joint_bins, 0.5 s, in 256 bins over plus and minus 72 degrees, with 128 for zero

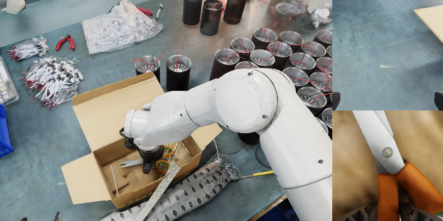R joints 17 -92 -60 -77 123 43 7, 423 -42 37, -2 -3 -100, 83 -56 0, 20. L joints 117 -81 -124 -133 7 50 -50, 349 311 135, 77 -19 -61, -24 -97 0, 82. Camera 113 46 828, 52 -22 -83, -38 -92 0

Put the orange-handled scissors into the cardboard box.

128 125 125 128 131 126 129 107 128 128 128 128 128 128 128 255
